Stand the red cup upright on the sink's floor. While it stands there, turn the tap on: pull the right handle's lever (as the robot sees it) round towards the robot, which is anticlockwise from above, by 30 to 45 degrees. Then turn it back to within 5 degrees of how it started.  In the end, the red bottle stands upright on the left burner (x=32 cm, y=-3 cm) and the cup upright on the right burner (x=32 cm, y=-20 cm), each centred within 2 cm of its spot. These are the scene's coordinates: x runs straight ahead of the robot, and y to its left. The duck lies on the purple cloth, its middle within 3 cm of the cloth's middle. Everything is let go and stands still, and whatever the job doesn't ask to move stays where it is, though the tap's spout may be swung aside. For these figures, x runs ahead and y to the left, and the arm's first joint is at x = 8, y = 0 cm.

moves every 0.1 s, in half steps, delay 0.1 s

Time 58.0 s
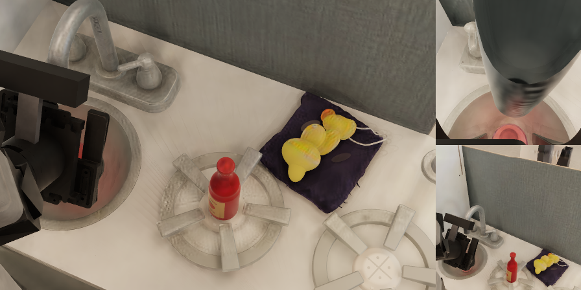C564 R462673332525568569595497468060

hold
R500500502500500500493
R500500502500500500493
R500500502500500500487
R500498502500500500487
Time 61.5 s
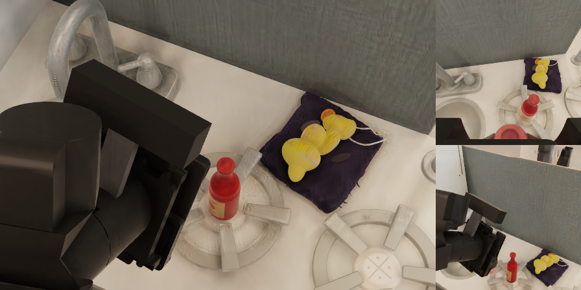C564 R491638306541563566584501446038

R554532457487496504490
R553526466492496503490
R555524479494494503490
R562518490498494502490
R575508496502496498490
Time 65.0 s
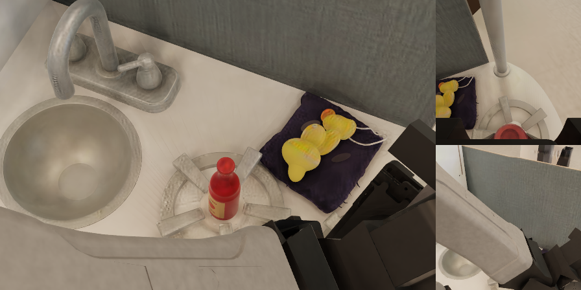C564 R541650298552568551569500428037

R498502498
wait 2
R504506499
R508512499
R508512499
R512508502
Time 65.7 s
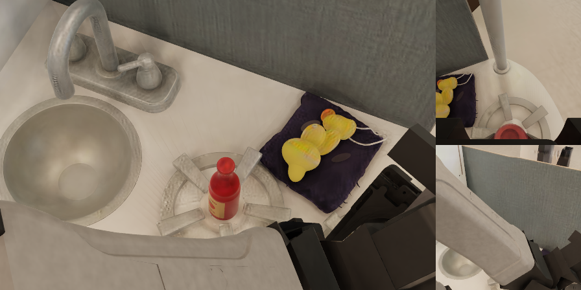C564 R541652297551570550569501428037

R516504502
R514506502
R508508501
R506508503
R505504505
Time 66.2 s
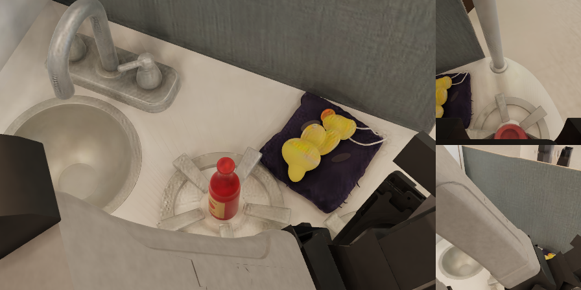C564 R542655297551570549569500428037

R503502504
hold
hold
R500502502502500500533
R500502502502500500533
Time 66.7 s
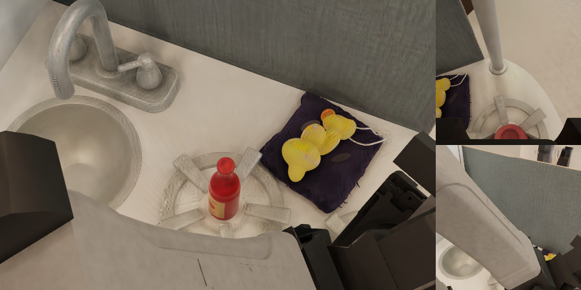C564 R543655297552569550569500428041

R498502502502500500525
hold
R501496504
R503496504
R502496502
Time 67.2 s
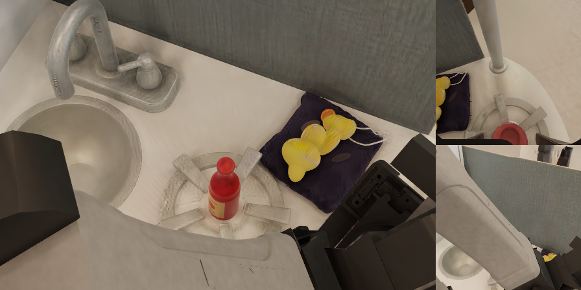C564 R543655297552569550569500428069

R502496502
hold
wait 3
R487462488
R475424475
R457396472498490502500
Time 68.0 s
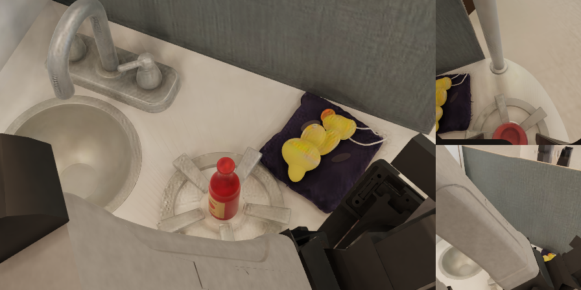C564 R543655297552569550569500428069

R445392477493478505500
R429416489486464512500
R412442493483454520500
R404458496481450524500
R404458496481448522500
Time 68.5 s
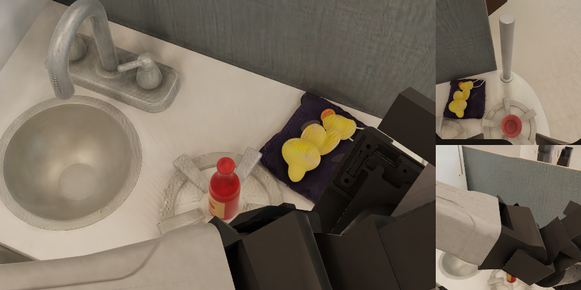C564 R537631294548567556578496437069

R426470496486462516500
R446484497491474511500
R462500497493486509500
R474502497495490507500
R486496498498494502500
